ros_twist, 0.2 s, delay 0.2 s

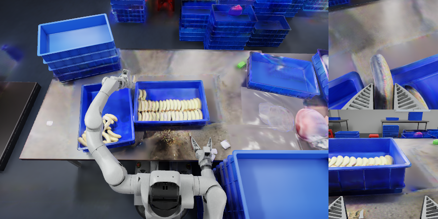R 357 -260 122, 94 -1 -35, -1 -100 1, 119. L 809 275 180, 64 -16 -75, -27 -96 -3, 30. Camera -123 16 1330, 51 -1 -86, 2 -100 2

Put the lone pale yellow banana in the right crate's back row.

right_twist: {linear: {x: 0.000, y: 0.000, z: 0.000}, angular: {x: 0.00, y: 0.00, z: 0.00}}
right_gripper: {position: 0.119}
left_twist: {linear: {x: -0.040, y: -0.170, z: -0.049}, angular: {x: 0.04, y: 0.21, z: 0.27}}
left_gripper: {position: 0.010}
